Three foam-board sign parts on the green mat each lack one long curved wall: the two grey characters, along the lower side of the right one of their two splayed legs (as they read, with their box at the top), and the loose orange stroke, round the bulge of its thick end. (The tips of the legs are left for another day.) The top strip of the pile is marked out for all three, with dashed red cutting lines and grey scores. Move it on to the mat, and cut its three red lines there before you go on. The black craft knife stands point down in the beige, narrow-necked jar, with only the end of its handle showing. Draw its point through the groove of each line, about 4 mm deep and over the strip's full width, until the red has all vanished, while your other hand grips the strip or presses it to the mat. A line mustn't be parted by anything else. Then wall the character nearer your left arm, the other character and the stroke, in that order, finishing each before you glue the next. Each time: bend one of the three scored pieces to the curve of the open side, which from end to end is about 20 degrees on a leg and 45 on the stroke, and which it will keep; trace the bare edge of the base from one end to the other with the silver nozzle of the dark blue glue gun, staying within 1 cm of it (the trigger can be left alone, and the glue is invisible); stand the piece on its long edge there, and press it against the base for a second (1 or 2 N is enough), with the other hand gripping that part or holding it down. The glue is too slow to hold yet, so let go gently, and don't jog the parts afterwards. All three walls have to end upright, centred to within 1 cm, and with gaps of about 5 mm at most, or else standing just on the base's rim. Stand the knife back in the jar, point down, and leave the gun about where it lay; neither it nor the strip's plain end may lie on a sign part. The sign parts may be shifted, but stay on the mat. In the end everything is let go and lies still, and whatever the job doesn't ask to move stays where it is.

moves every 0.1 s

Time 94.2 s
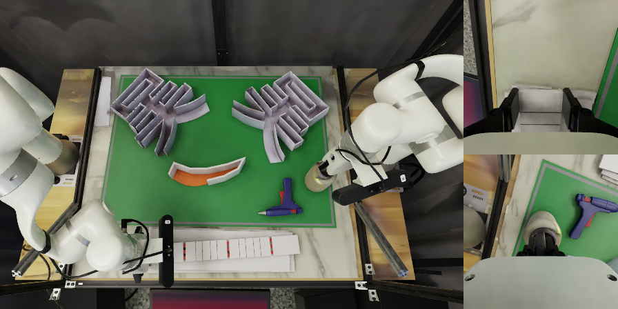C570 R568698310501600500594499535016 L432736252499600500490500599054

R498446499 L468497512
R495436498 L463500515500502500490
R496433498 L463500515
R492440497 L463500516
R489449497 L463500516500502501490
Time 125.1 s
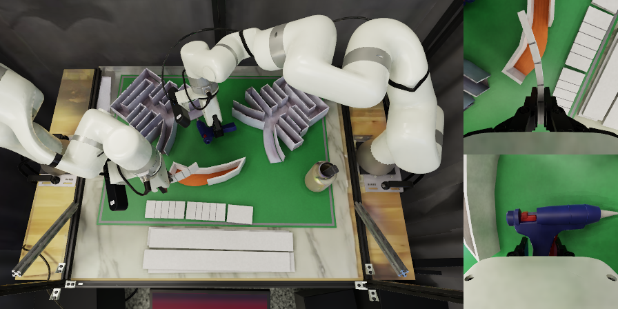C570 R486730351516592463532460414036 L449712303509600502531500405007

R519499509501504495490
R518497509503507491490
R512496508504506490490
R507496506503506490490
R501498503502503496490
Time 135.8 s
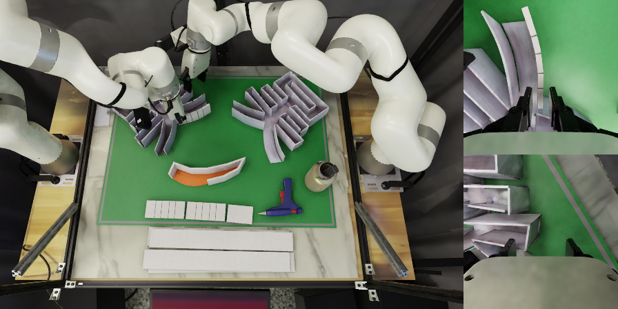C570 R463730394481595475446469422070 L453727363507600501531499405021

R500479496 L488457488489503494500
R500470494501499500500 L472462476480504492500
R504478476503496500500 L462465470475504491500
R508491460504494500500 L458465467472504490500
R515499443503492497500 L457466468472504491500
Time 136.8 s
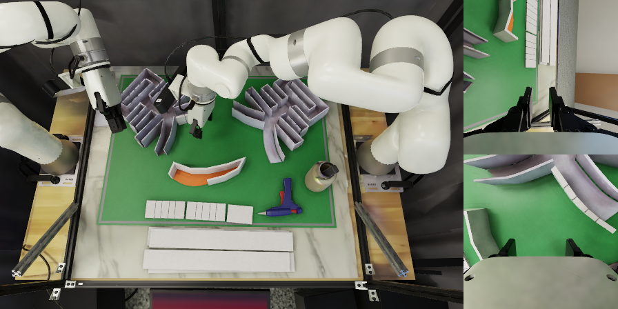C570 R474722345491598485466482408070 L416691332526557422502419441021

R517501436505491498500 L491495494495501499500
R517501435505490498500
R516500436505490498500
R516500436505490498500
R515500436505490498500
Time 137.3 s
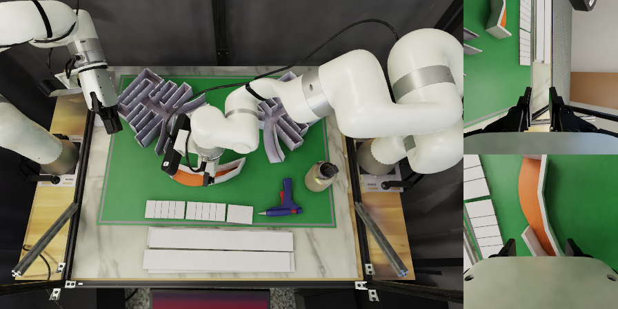C570 R483723310497600494483493402070 L415690331525555421501418443021

R515500436505491498500
R512503441504492499500
R510507447504492500500
R506514468502495500500
R502517486500497500500
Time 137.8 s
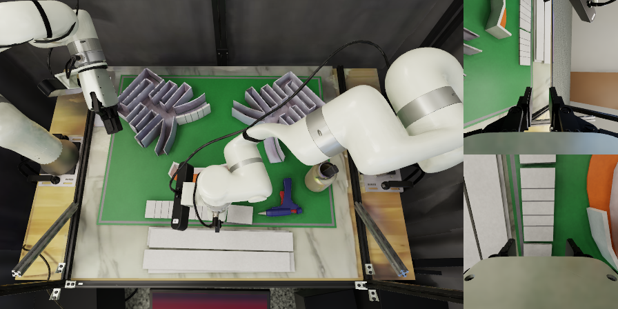C570 R489727285499600500496499400070 L415690331525555421501418443021

R501511496
R500502498
R498498500
R498498500
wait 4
R500506500
R500512500
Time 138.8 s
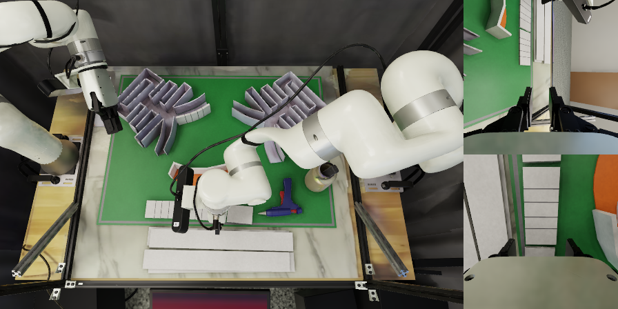C570 R489729284498600499496499400070 L415690331526555421501418443021

R502522500
R501526500
R502522500
R502515500
R501507499
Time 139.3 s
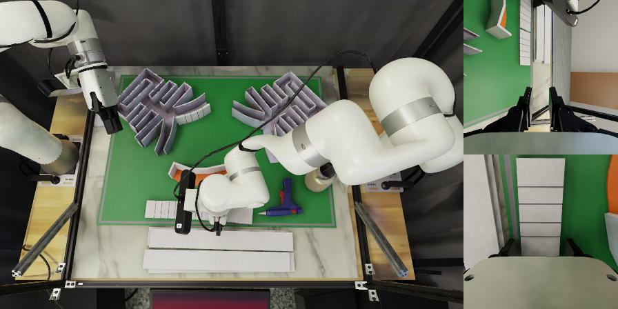C570 R489739284499600500496500400070 L415690331526555421501418443021

R501503500
hold
hold
R500500499500500500472 L500500500500500500510
R500500500500500500472 L500500500500500500510
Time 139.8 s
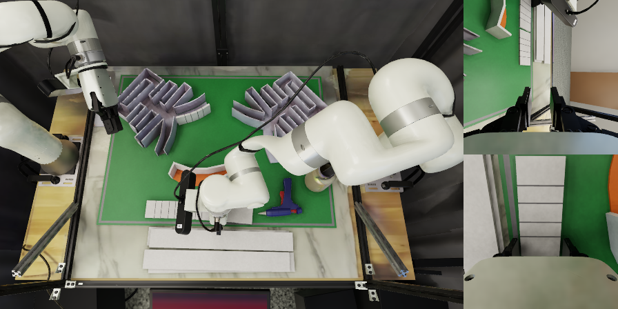C570 R489740284499600500496500400058 L415690331526555421501418443027

R500500500500500500480 L500500500500500500507
R500500500500500500488
R500500500500500500488
R500500500500500500488
hold
R500491500 L508500497
R500482500 L516500495
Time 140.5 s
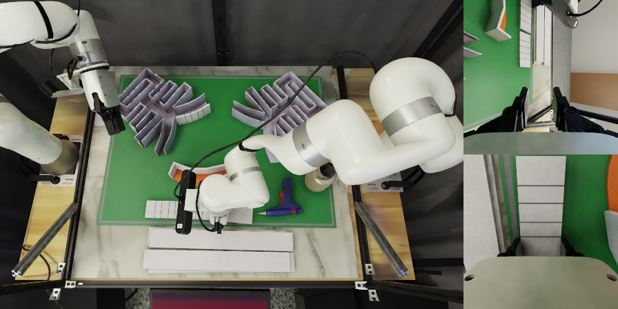C570 R490739284500600500496500400055 L417690330526555421501418443031

R500464505505500500490 L531501491499502501500
R501451511510500500490 L544502487
R499443519518498501490 L551503484500503502500
R502445529526498500490 L554502483500504502500
R502449529526498501490 L556502484500503501500
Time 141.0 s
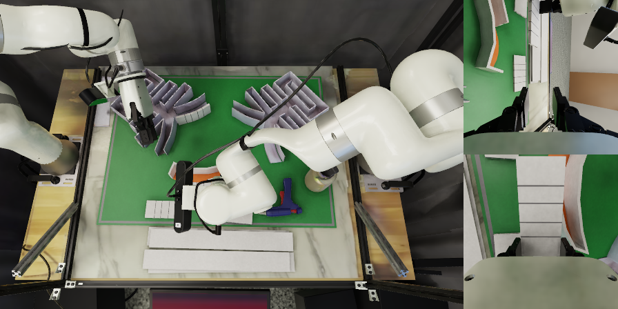C570 R492713296501594534498534406055 L443691323522556420501418443031

R502453529526497501490 L557503484500503502500
R502467520519498500490 L553503484500503502500
R501479511511499500490 L551503486
R501490506506500500490 L537501490500502500500
R499498500 L523501494
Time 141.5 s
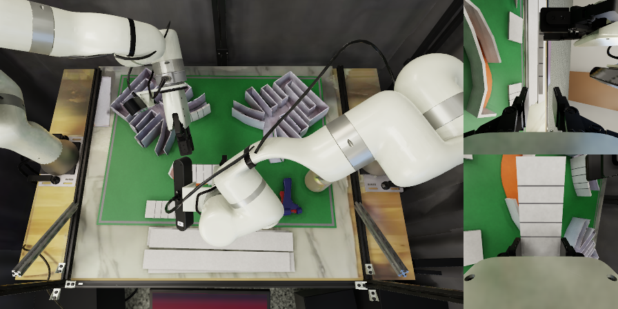C570 R493701304500582557500557418055 L467692316518556419501418443031

L512501497
L503501499
hold
hold
L501504494
L502508489
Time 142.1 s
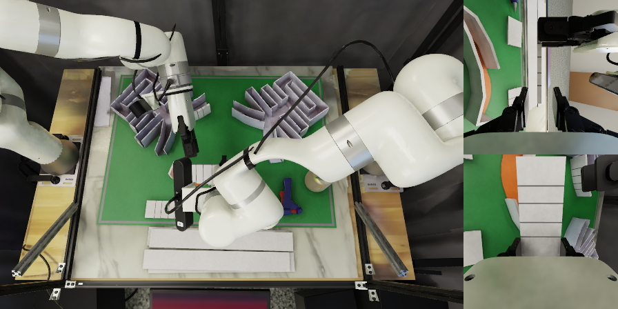C570 R493701304500582558500558418055 L469693314518556419501418443031

L502514483499501501500
L503517480
L502515482
L501510486
L501505493
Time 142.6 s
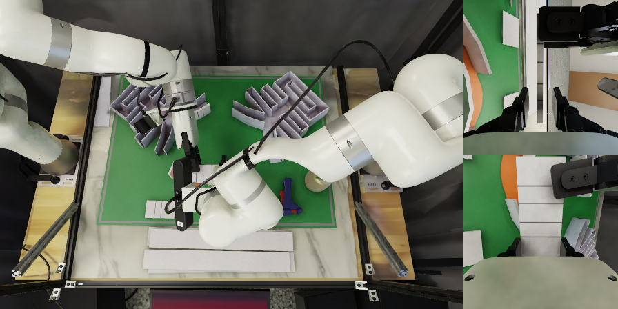C570 R493701304500582558500558418055 L471699306517555419501417444031

L500502498
hold
hold
hold
L500500500500500500469
L500500500500500500469
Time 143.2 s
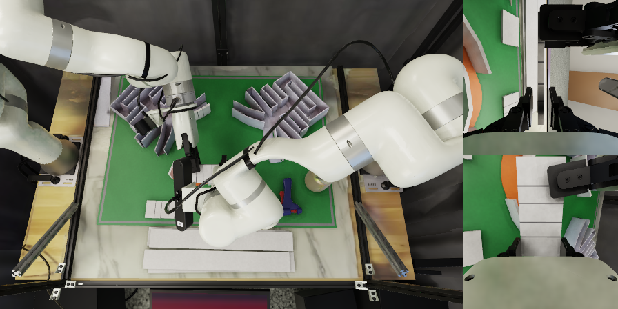C570 R493701304500582558500558418055 L471699306517555419501417444014

L500500500500500500480
L500500500500500500494
L500500500500500500494
L500500500500500500494
R500500500500498502490 L500500500500501498494
R500501500500497504490 L500501500500502497494
R501501501500496506490 L500501501500502496494
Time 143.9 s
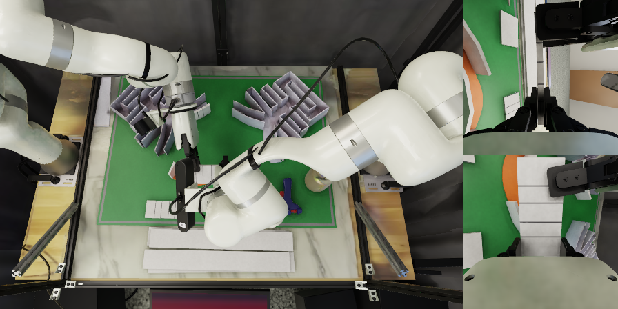C570 R493701304496582557500557418055 L471700306517555418498417444007

R501501502500495507490 L500500501499503495494
R502501502500495507490 L501500501499503496494
R502502502500495506490 L501501501500503496494
R502501502500496505490 L501500501500502496494
R502501502500498504490 L501500501500501498494
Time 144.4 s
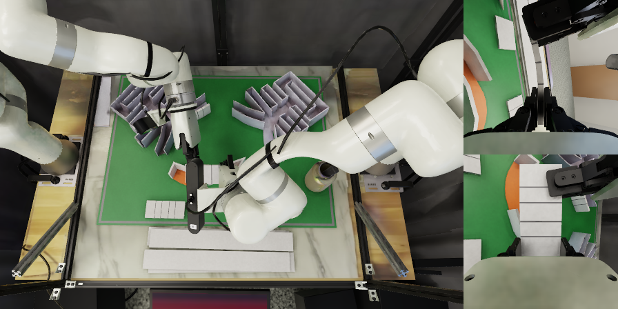C570 R493702305479580556500557418055 L471700306517553417487418444007

hold
hold
hold
hold
R500500500501500500514
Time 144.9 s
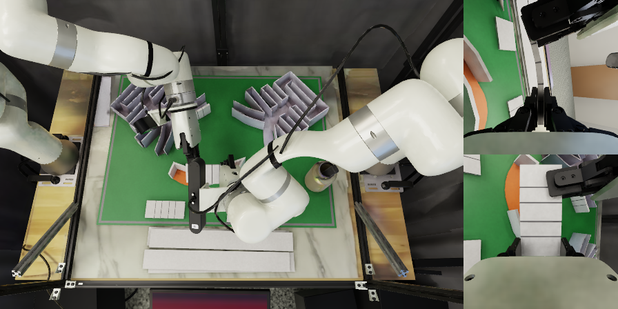C570 R493702305479580556500557418056 L471700307517553417487418444007

R500500500501500500509
R502492494500500500507
R504484488
R508483485498494498500
R514488485498489496500
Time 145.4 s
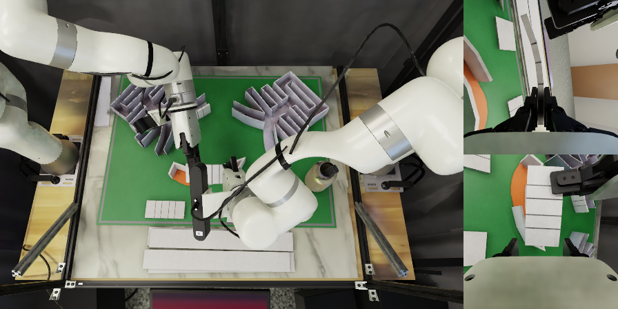C570 R496697301478581554507556418063 L471700307517553417487418444007

R525503491496480492500 L498501505503505497494
R533518496494472488500 L496503510506510495494
R542526501494469486500 L495504520510517491494
R545529500494465484500 L492507528515523486494
R546529501494466484500 L493507533517526484494
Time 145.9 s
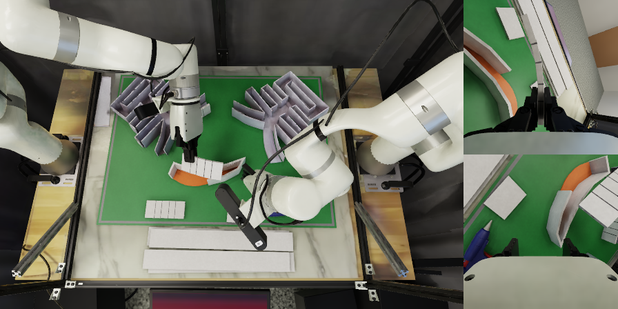C570 R514706297475593527566537435063 L466704317501568426455435439007

R546529501493466484500 L492507534518528484494
R546529500493466485500 L492506534518528484494
R545528500493466485500 L492506534518528484494
R543530500493467485500 L492506534518528484494
R540531500494470486500 L490507533519529484494
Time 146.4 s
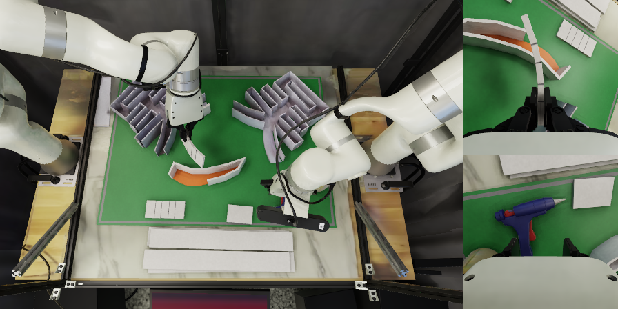C570 R537721297493600501599507491063 L461709337493591459410476463007

R527528501497482491500 L489507530517527485494
R513524501499492495500 L489507527516525486494
R506513501500496497500 L491506520512517490494
R503504501 L493503512507510494494
L496501506503505498494
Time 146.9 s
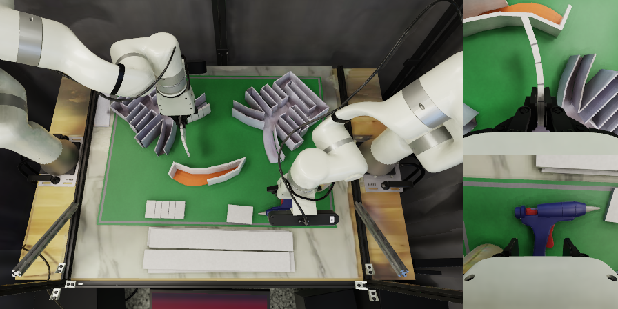C570 R542728297500600499600500504063 L458712348500598482400499494007

hold
hold
hold
R500507499
R500513499
R502521500
